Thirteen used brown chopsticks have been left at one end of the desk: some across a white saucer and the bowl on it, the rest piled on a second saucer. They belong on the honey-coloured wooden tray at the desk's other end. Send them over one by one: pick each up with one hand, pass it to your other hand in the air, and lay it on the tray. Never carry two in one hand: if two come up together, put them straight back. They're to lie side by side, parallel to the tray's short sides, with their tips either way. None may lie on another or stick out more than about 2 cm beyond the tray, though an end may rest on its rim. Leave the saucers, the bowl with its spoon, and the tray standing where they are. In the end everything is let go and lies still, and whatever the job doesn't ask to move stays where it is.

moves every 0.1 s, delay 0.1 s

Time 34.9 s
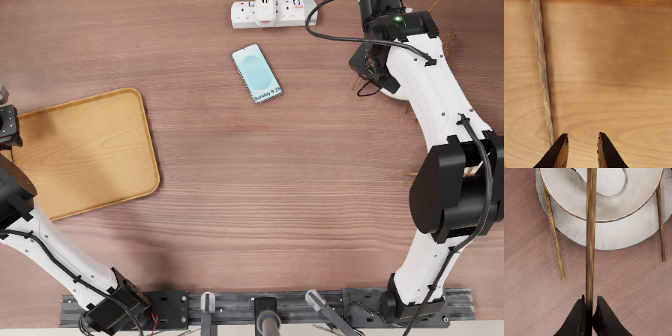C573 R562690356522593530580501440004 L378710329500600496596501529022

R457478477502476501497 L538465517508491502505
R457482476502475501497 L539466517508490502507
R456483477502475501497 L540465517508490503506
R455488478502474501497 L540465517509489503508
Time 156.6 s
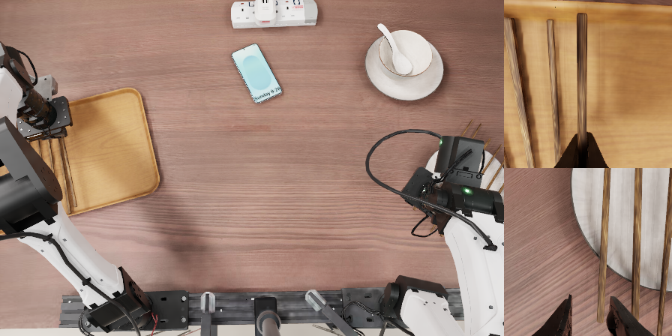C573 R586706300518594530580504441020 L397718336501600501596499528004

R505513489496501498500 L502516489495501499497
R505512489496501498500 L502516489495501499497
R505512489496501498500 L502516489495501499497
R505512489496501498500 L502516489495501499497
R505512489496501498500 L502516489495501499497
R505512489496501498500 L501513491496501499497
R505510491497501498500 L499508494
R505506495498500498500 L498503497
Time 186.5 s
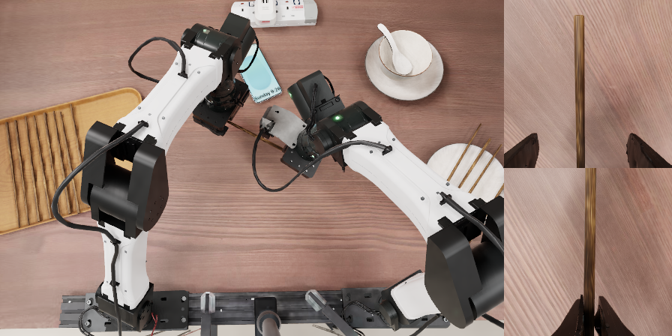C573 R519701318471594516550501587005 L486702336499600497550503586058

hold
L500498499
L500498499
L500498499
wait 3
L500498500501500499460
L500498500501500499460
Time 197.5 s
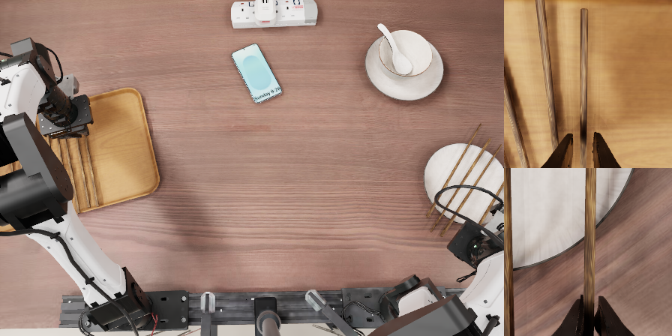C573 R608712277519594527580501440005 L407713339501600500596499527014

R490460520503489494495 L509464508505497502500
R481469522503486494495 L517470506503495501500
R475477522502484495495 L526476507502493501507
R474479521502485495495 L529478508503491501507
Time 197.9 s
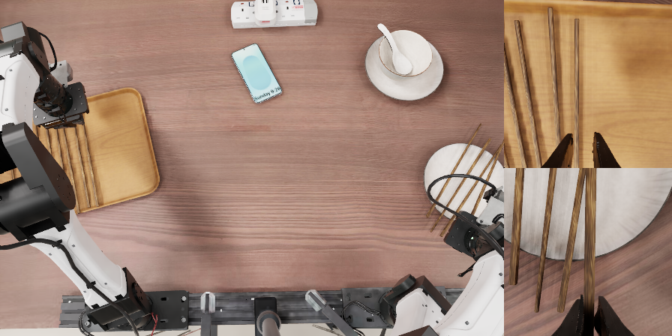C573 R598706283515594532590501457005 L413706340501600502595499530018

R474480521502485495495 L530480507503490501508
R474480521502484495495 L530481505502488501505
R473481521502484496495 L531484503501487501508
R471482521501483496495 L531487502501486501506
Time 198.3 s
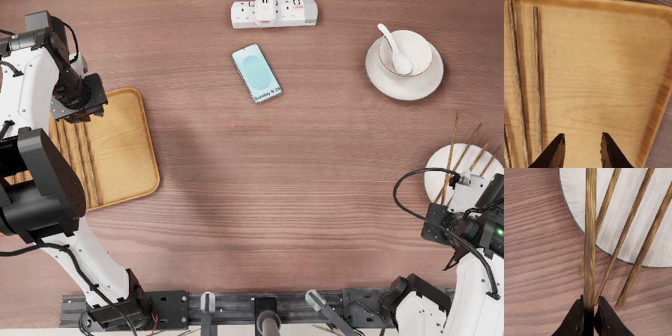C573 R587704287509594534597500477005 L422702341501600502593499536027

R470482521502483497495 L530488502501486501508
R470482521502482497495 L529488500500486501505
R469484521501482498495 L530489499500485501507
R468485521501481498495 L530489500500485501505
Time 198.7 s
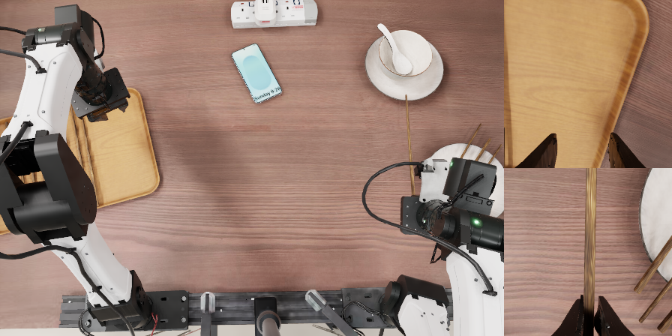C573 R573703293499594533600499505005 L434700340501600501588499548038

R468485522502481498495 L530487501501484501508
R468484524503481498495 L530487502501484501506
R467485526504480499495 L530486503502484501509
R465485527504479499495 L530485503502484501506
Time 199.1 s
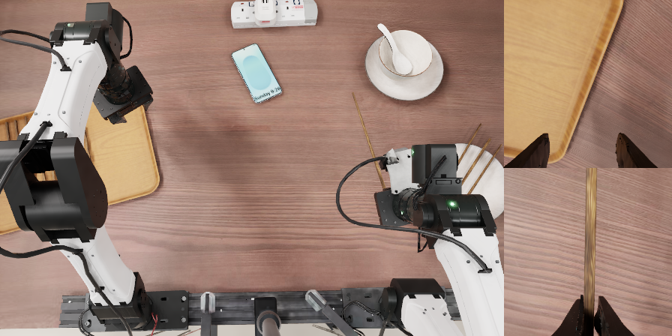C573 R563702296492595530597500526005 L444698340501600499582500557048

R463487526504478500495 L530486503501484501508
R461487527504477500495 L530486503501484501506
R459488527504476501495 L530488504501485501508
R458489527504476502495 L531491503500485501506
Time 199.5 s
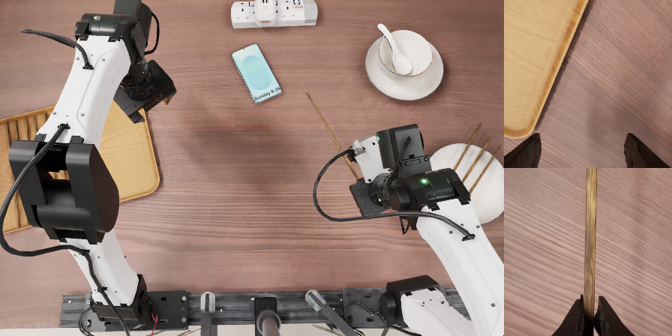C573 R551703302486596525588500548005 L454694340501600499575500566058

R457490526504476502495 L531494502499485501508
R456489526504476503495 L532497502499485501505
R455489526504477503495 L532501502497485501507
R454490526504477503495 L532504502496486501505
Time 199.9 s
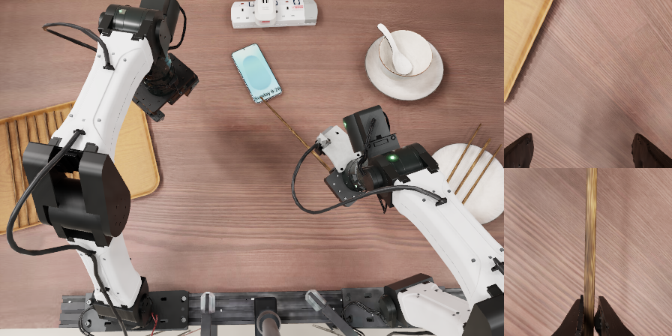C573 R539704307479596520574502567005 L465689340502600501567498575068

R454489526505478503495 L532508501497486501507
R455489526505479503495 L533510501497487501500
R456488525505481503495 L532515499497487501506
R459488524504484503495 L530520498497488501500
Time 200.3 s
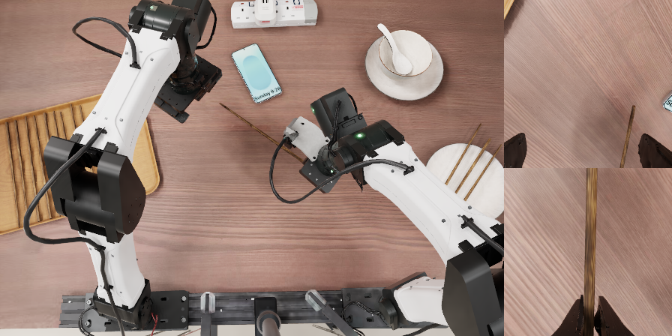C573 R525704314474595515557503582005 L477689339501600500558499582077

R470488519504488503495 L520520498497491501500
R481489513504493502495 L516524498497493502500
R489489509503495502495 L513528496496494502500
R490490508503497502495 L512531493495495502500
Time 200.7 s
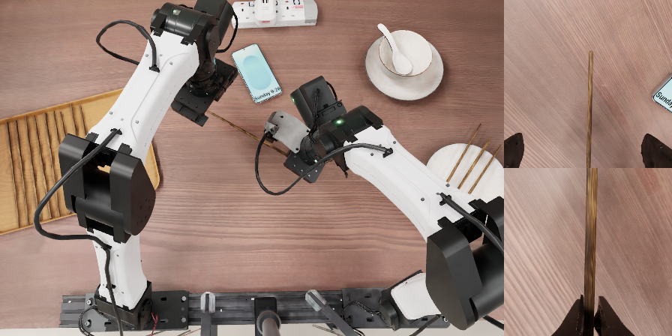C573 R521704316472595514552503585005 L482691339502600503553497585078

R491490508503497502495 L509531491494496503500
R492490508503498502495 L507528492494497503480
R492490508503498502495 L506527492494498503480
R492490507503498501495 L505527493494499503490
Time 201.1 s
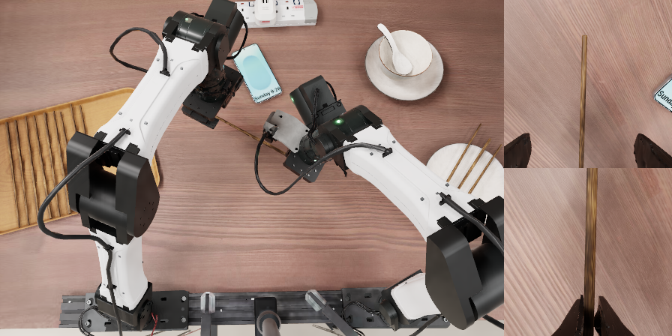C573 R521704316472595514552503585005 L484693338502600502551497586059

R492490508503498502495 L505527492495499503500
R492490508503498502495 L505527493495499503500
R492490508503498502495 L505526492495500503500
R492490508503498502495 L504523493495500503500
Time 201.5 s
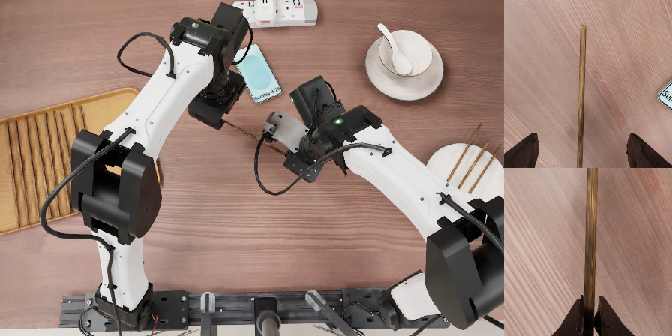C573 R521703316472595514552502586005 L486696338502600502551497586059

R492490508503498501495 L502522493495499503500
R494492506 L500520494495499503500
R496496503 L500520494495499503500
R498499501 L500519494495500503500
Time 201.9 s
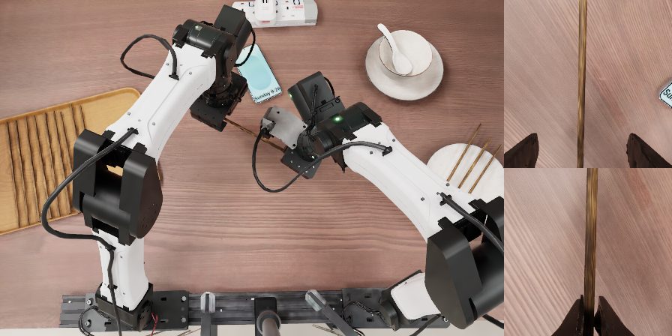C573 R519702318471594516551501586005 L486697337502600502550497586059

R498499501 L500519494495500503500
R498498501 L500519494495500503500
R499498501 L500519494495500503500
R499498501 L500519494495500503500
R499498501 L500517495496500502500
R499498501 L500510498497500502500
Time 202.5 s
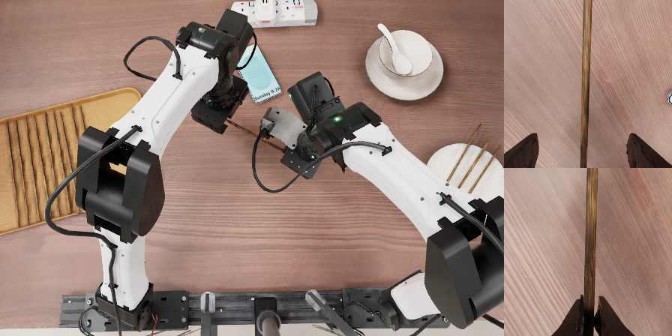C573 R519702318471594516551501586005 L487701336500600498551502586059

R499498501 L499503500
R499498501
L500498503
L500497503
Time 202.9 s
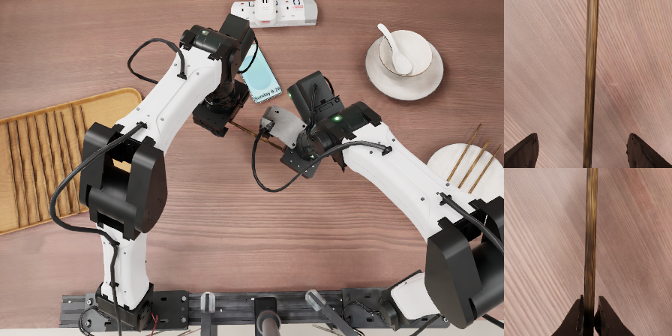C573 R519701318471594516550501586005 L486702336500600497551503586059

L501497503
L500497503
L500497503
L501497503
L500497503
L500497503
L500497503501499500460
L500497503501499500460
L500497503501499500463
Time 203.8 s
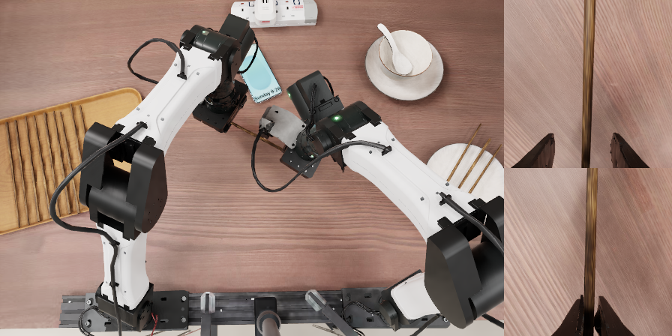C573 R519701318471594516550501587005 L486702336500600497551503586020

L501497503501500500480
L500497502
L500497502
L500497502
L500497502
R500500501500501500519 L500497502
R500499501500500500519 L500497502
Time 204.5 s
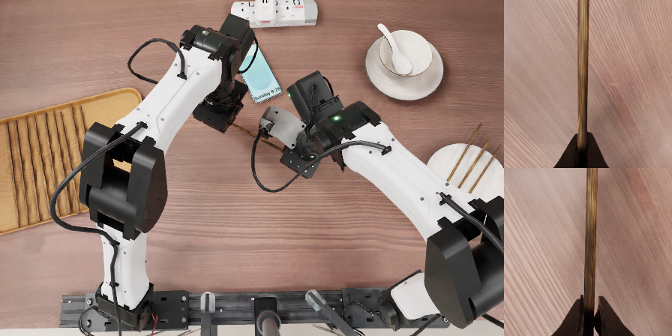C573 R519701318471594516550501587015 L487702336500600497550503586004

R503493499500500501514 L496497505
R506487497 L492497507
R518485492500505501500 L482498511
R527481490501508501500 L475500513
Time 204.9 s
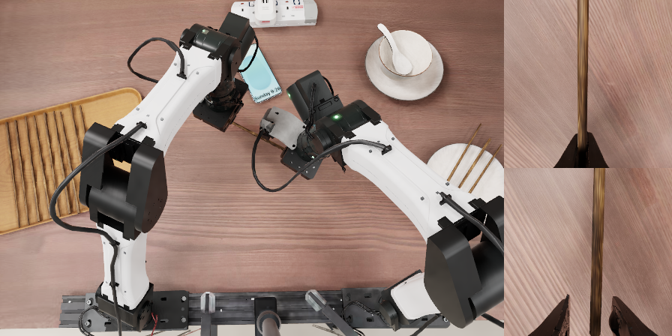C573 R521699316472595514551502586022 L485701337500600498550502587004

R538484487502515501500 L466501514500504500497
R544495482500520500500 L463502512501507500497
R547506477497524498500 L463503507501511500497
R548509476496527498500 L463504502500514501497
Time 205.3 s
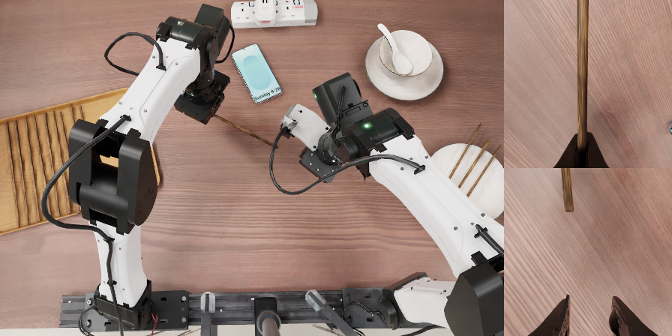C573 R533695312476595521565500576022 L474703341500600497552502585004

R546508477496529498500 L462504496499516501497
R545507478496530498500 L461501495501516500497
R543508479496530499500 L461499495502517500497
R542509479496530499500 L461495495503518499497
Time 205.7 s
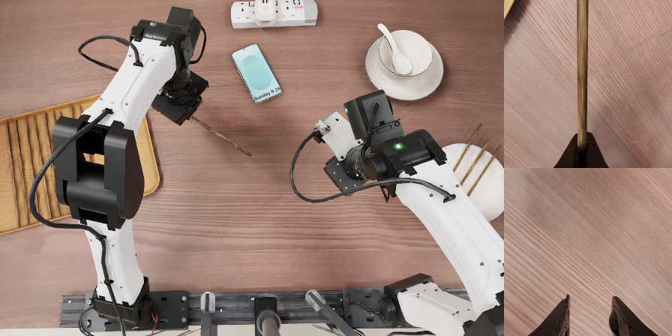C573 R544695308482595525581500558022 L464706341500600494561505579004

R541510479495530499500 L462493495503519499497
R540510479495529499500 L462493494503519500497
R539510479495529499500 L463495494503519500497
R538510478496529499500 L463495494503520500497
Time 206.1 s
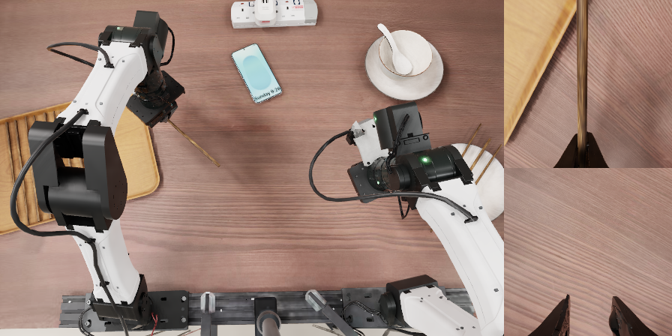C573 R557696303492596525596500530022 L451707340501600494573503568004

R538510478496529500496 L462495494503520500497
R538510478496529500500 L462495494503520500497
R537510477496529500500 L462495494503520500497
R536510477496529500500 L463495494503519500497
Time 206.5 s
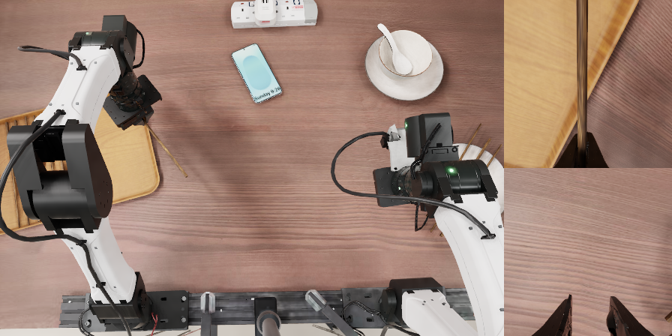C573 R567696300498597525600501505020 L440709339501600494582502557004

R537511476495528500500 L463495494503519500497
R537511476495528501500 L463496494503519500497
R538512474495528501500 L463497493503518500497
R538511474496527501500 L463498493503518500497
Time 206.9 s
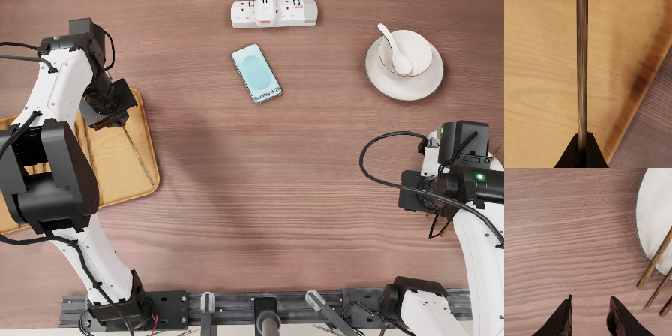C573 R580697295505598521597501475020 L428709339501600496589501545004

R538511473496526502500 L465502493502517500497
R536512473496524502500 L467505493502516500497
R522511478496516502500 L478505494501513500497
R517516480496512503500 L484512494500510500497
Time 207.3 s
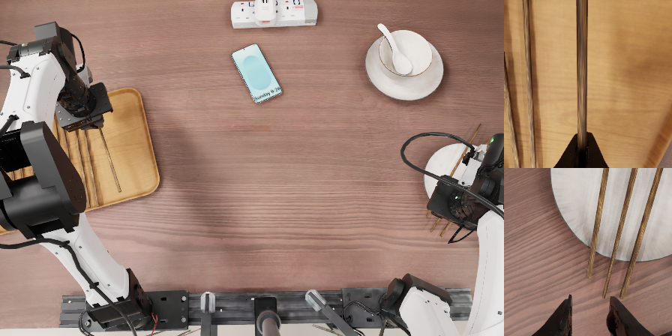C573 R593697290510598518586500450020 L418709338501600498594500534004

R516519482496510503500 L487518494499508500497
R516521482496510503500 L489522493498506499497
R509518486497507502500 L490521490497505499497
R503520489498503502500 L494518491498504499497
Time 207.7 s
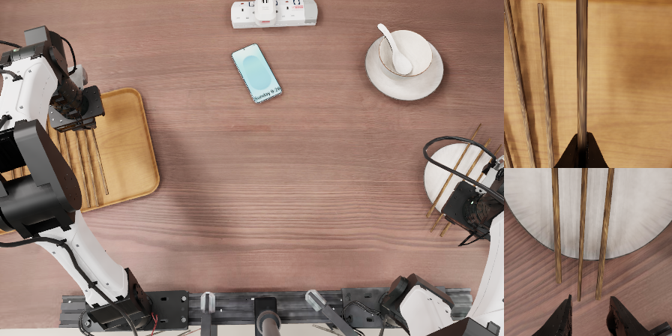C573 R599700287511598515580500440020 L414713338501600499596500529004

R500521491 L497516492498503499497
R499522490498501503500 L498516492498502499497
R498520490498501503500 L498516492
R498519491 L498516491
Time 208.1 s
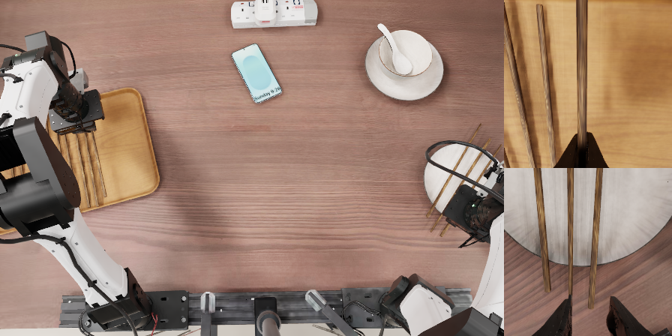C573 R600703286511598514580500440020 L414716339501600500596500528004

R497519491 L498515492
R497519491 L498515492
R496517491 L498513492
R496514492 L499511491
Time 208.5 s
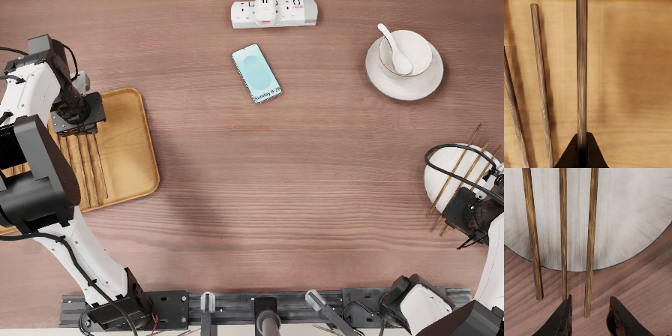C573 R601706286511598514580499440020 L414718339501600499596500528004

R496512492 L499509491
R496511492 L498508492
R495510492 L498508492
R495510492 L498507493
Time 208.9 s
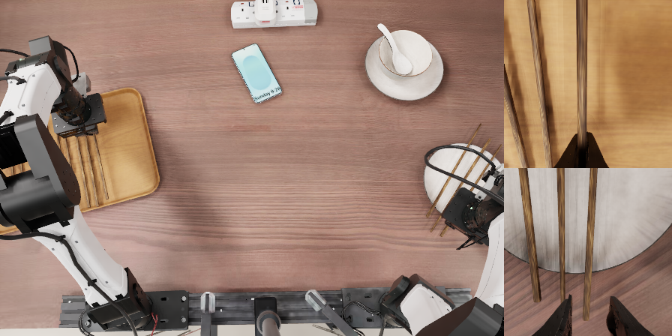C573 R601706286511598514580499440020 L414718338501600499596500528004

R495510492 L498507493
R495510492 L498507493
R495510492 L498507493
R495510492 L498507493
R496507495 L499506494
R498503498 L500504496
L501502498
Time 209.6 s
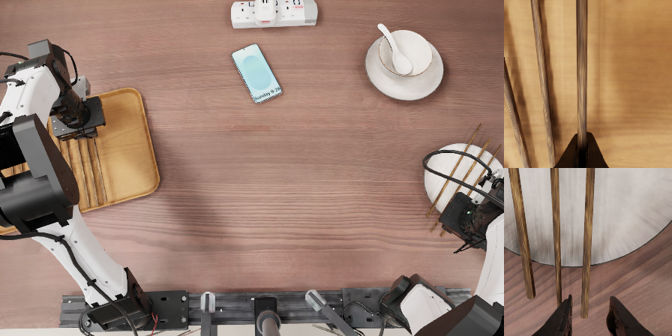C573 R600709284509599512579500439020 L413720337501600498596500527004

hold
hold
hold
hold
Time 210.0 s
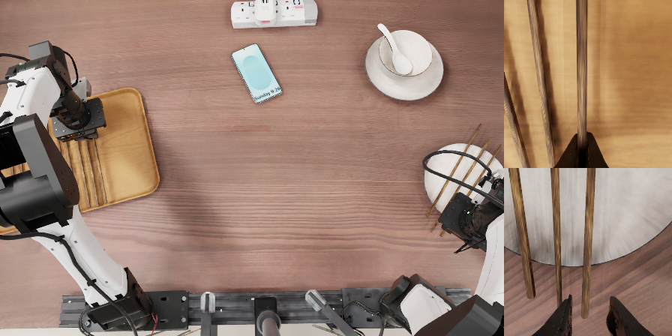C573 R600709284509599512579500439020 L413720336501600498596499527004

hold
hold
hold
hold
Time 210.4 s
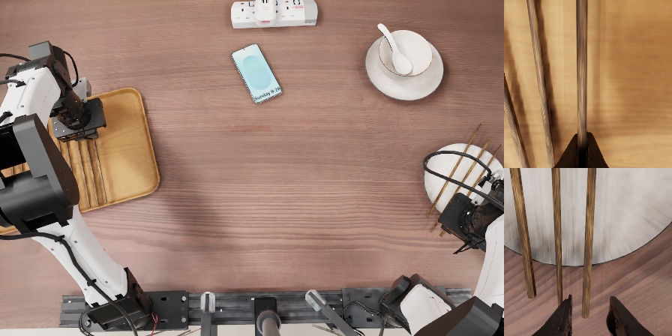C573 R600709284509599513579501439020 L413720336501600497596499527004

R499505500 L500500500500500500514
R498509500500501500500 L500500500500500500511
R497512499 L500500500500500500507
R497512499
R497511499
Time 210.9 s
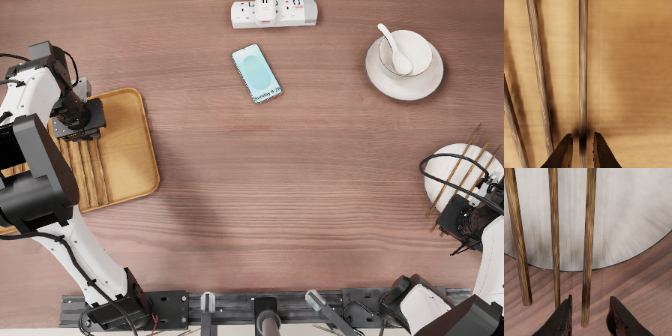C573 R600712284510598514579500439020 L413720336501600497596499527014

R497508499
R497508499
R498509500
R498510499
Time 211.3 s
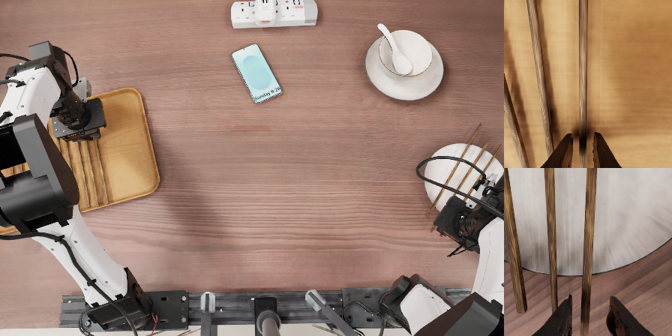C573 R600714284511598515579500439020 L413720336501600498596499527014

R497509499
R497507499
R497505500
R498504500
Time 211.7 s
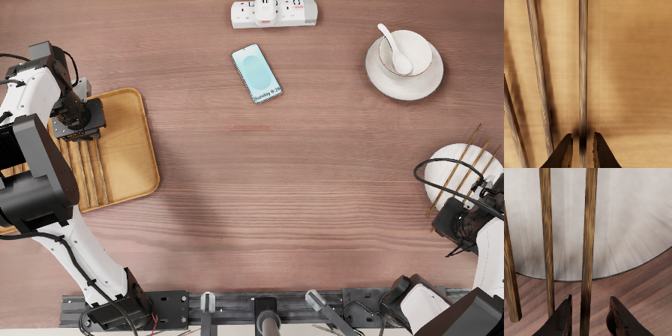C573 R600715284510598514580500439020 L413720336501600498596499527014

R498503500
R498503499
R498503499
R497503500
R497503500
R498503500
R498503500
R498503500
R498503499
R498503499
R498503500
R498502500499501501480
R498502500499501501480
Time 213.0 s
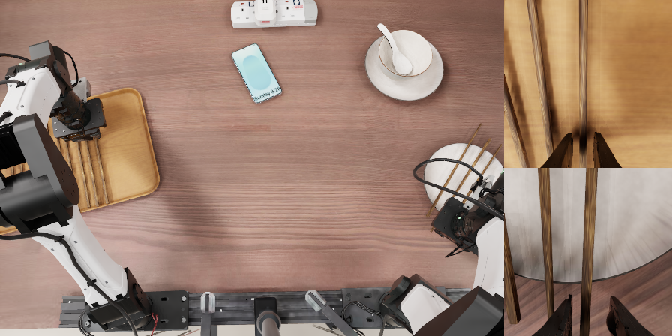C573 R600716284510598514579500439005 L413720336501600498596499527014

R498502500499501501495
R498502500499501501495
R497502500499501501495
R502487505501501499495 L498484507503500501500
R506472510504501497495 L496468513506500502500
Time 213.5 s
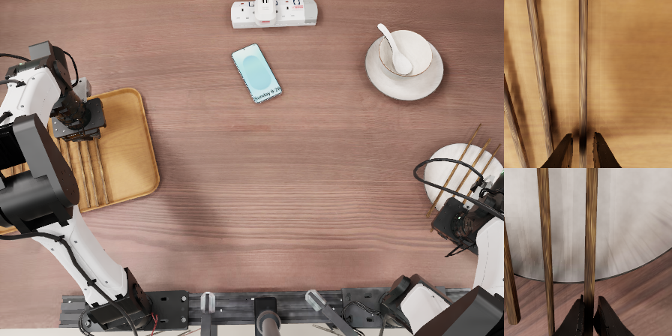C573 R599715284510599514579501438005 L413720336501600497596499527014

R502460514504497496495 L498460514507499502500
R498454518505493495495 L500453516508499502500
R487459522505488495495 L508452514508497502500
R478467522504484496495 L515451515508495503500
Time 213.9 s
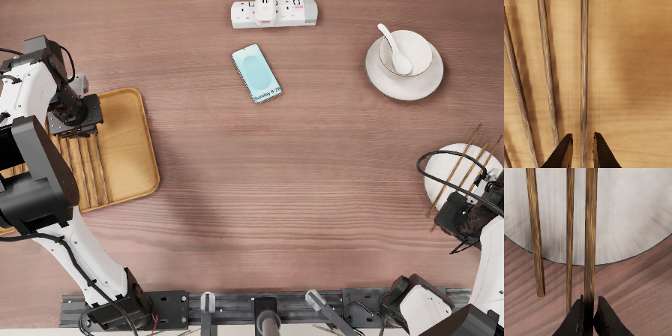C573 R595705287509598516585501447005 L414713337501600497596500528014

R472473522503482496495 L524456515508492502508
R471475522502481496495 L530460516508490502508
R470476522502480496495 L531463514507488502509
R471476522502480496495 L531464512507487502505
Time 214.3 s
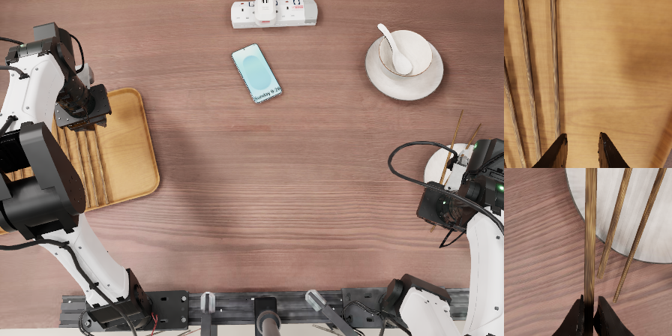C573 R583701293505598518595500470005 L423708338501600497594500533025

R471480521502479496495 L531466511507486502507
R470484520501479497495 L531467510507485502505
R470489518500478497495 L531468509506484502509
R469490518500478497495 L531468509506484501507
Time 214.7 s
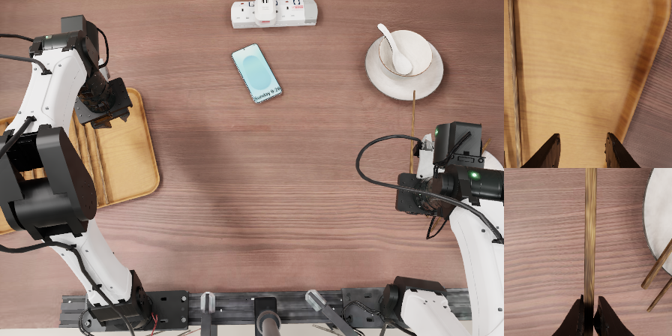C573 R573699297502598519600500490005 L433705338501600496591501542034

R469491518501477497495 L531468509507483501509
R469491519501476498495 L531468509507483501506
R469492520502475498495 L533468508507483501508
R467492522503474499495 L533468509507483501506
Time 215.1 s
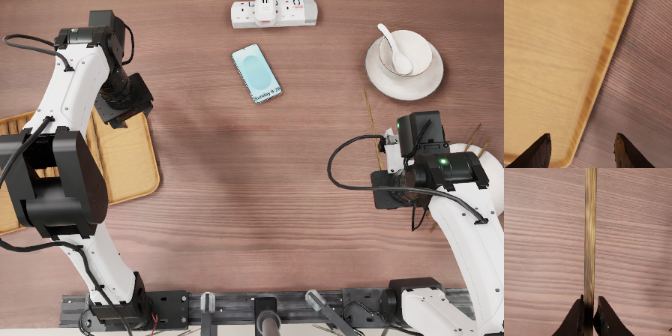C573 R562700299498599515599499515005 L443703339501600495585502553045

R465492522503474499495 L533469508506483501509
R463492522503474500495 L533469508506483501506
R461492523503474501495 L533471507506483501508
R460492522502473501495 L533474507505483500506
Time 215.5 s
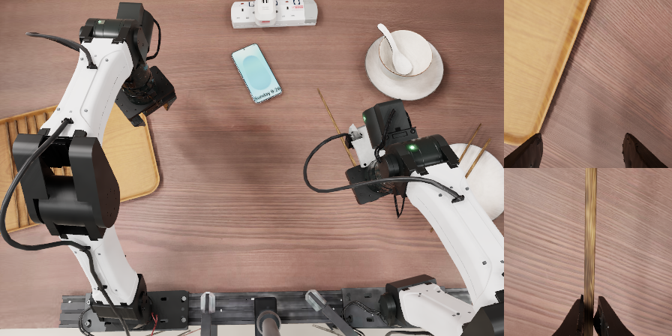C573 R552701304495599513592499540005 L454698339500600496577502564056

R458492522502473501495 L533477506504483500509
R457493523502473502495 L533479506503483500506
R456493523503473502495 L535484504502484500508
R454494523503473502495 L535487504501484500505
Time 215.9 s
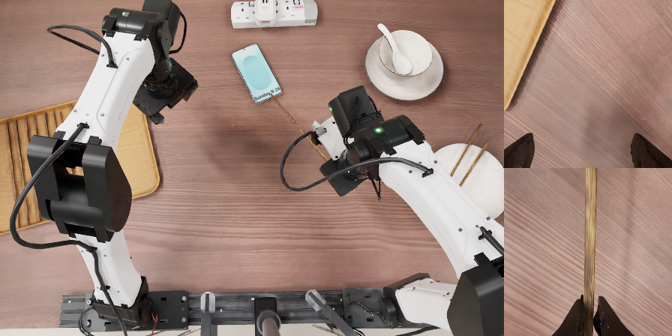C573 R540701309492599510578500562005 L464693340500600498568501573067

R453494522502474503495 L536491502501485500507
R453494522502475503495 L536494502501485500505
R455493521502477503495 L535500500501486500507
R458492519502480502495 L532505499501487500500
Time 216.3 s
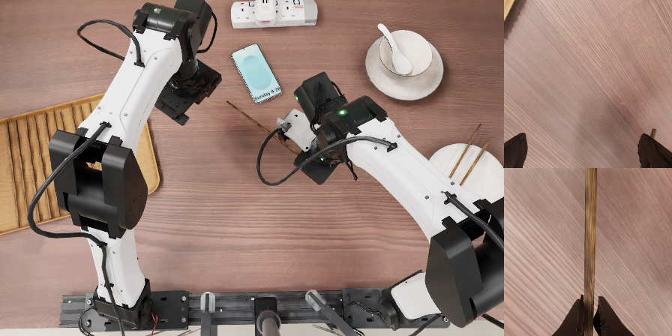C573 R527702314488599507561502579005 L475693339500600497559503581076

R470492514502485502495 L523503500501490500500
R482493509502491502495 L519506499501492500500
R490493505501494501495 L516508499502493500500
R492493504501496501495 L516511497501495500500
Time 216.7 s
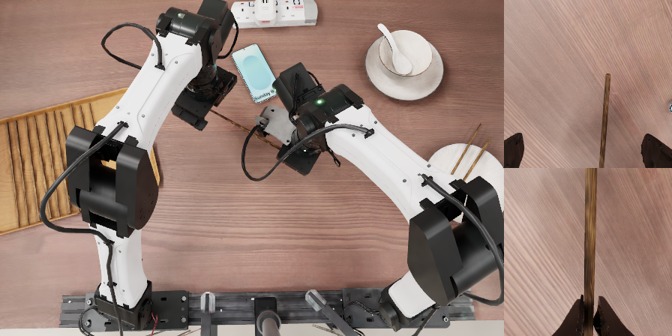C573 R521702317486599507553501585005 L481696339500600498553501585078

R492493504501497501495 L512511493499496500500
R492494504501497501495 L510509494499497500480
R492494504501497501495 L509508494499497500480
R492494503501497501495 L510508494499498500490
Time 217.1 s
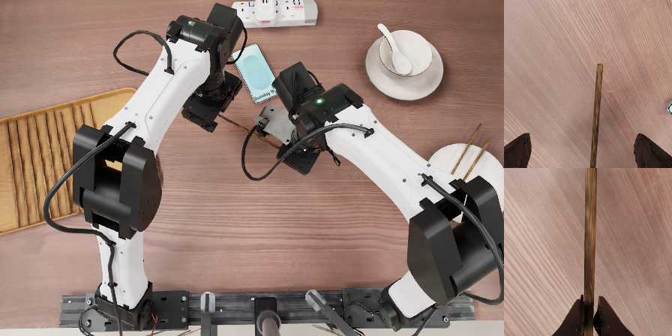C573 R521702317486599507553501585005 L483699338500600498551501586059

R492494503501497501495 L511508494
R492494503501497501495 L510507494
R492494503501497501495 L510508494
R493494503501497501495 L508506495
